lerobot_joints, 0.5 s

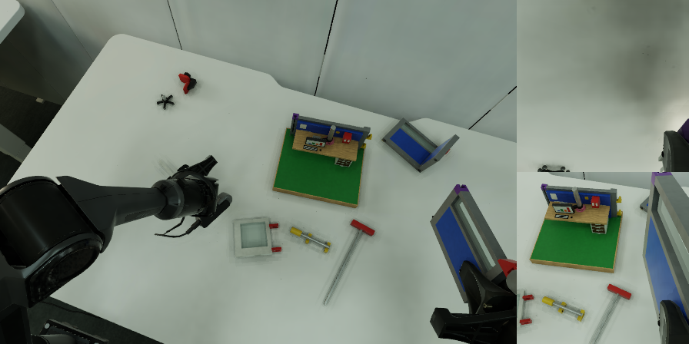R joints 13 54 -50 1 40 -1, 284 -229 331, 73 24 -65, 27 -96 -5, 12. L joints -27 124 -62 57 46 43, 377 262 36, 31 51 -80, -88 47 -4, 14. Camera 164 -1 733, 38 13 -92, 31 -95 0
{"right_j1.pos": 13.2, "right_j2.pos": 54.3, "right_j3.pos": -50.5, "right_j4.pos": 1.4, "right_j5.pos": 39.7, "right_j6.pos": -0.6, "right_grip.pos": 12, "left_j1.pos": -26.8, "left_j2.pos": 123.8, "left_j3.pos": -62.2, "left_j4.pos": 57.3, "left_j5.pos": 45.9, "left_j6.pos": 43.4, "left_grip.pos": 14}

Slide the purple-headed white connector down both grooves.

{"right_j1.pos": 13.2, "right_j2.pos": 54.3, "right_j3.pos": -50.5, "right_j4.pos": 1.4, "right_j5.pos": 39.7, "right_j6.pos": -0.6, "right_grip.pos": 0, "left_j1.pos": -32.8, "left_j2.pos": 122.9, "left_j3.pos": -67.5, "left_j4.pos": 54.5, "left_j5.pos": 48.4, "left_j6.pos": 23.4, "left_grip.pos": 0}
